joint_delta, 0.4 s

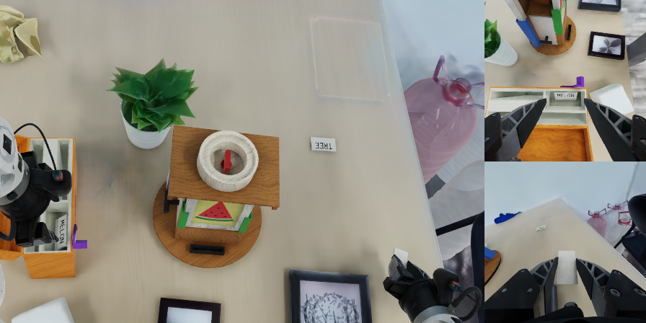R joints -117 -95 125 -125 16 45 18, 350 -362 75, 84 -6 -54, -24 -93 -28, 31. L joints 131 60 -88 -90 -75 -15 -48, 419 279 176, 0 -35 -94, -100 -1 0, 66. Camera 11 193 1170, 45 -21 -87, -9 -98 19

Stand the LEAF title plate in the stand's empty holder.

R425514440460727484399469 L500500500500500500500501
